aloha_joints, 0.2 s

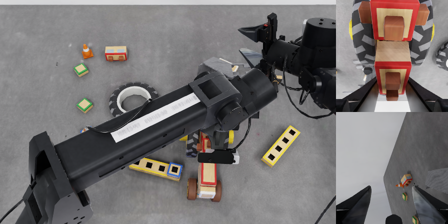R joints 4 102 70 7 -35 75, 496 -171 207, 71 62 -33, -25 -22 -94, 51. L joints -58 129 126 -67 -25 128, 333 -93 149, 50 -3 -87, 4 100 -1, 31. Camera -3 2 716, 51 0 -86, 1 -100 1
[-1.015, 2.255, 2.197, -1.176, -0.437, 2.239, 0.36, 0.066, 1.786, 1.226, 0.131, -0.613, 1.304, 0.58]

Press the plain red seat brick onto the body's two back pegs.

[-1.021, 2.237, 2.165, -1.159, -0.436, 2.254, 0.00, 0.066, 1.786, 1.226, 0.131, -0.613, 1.304, 0.59]
